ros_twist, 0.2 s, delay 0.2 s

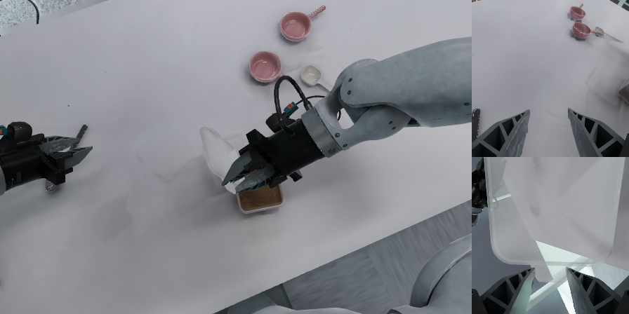R 251 -57 218, -6 88 -46, -38 -45 -81, 28. L 441 172 145, 25 -70 -66, -79 -54 28, 37. Camera 127 -11 821, 26 -11 -96, -39 -92 0

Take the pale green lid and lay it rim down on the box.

right_twist: {linear: {x: -0.024, y: -0.027, z: -0.075}, angular: {x: -0.54, y: -0.08, z: 0.09}}
right_gripper: {position: 0.000}
left_twist: {linear: {x: 0.051, y: 0.090, z: -0.099}, angular: {x: 0.51, y: -0.01, z: 0.19}}
left_gripper: {position: 0.038}
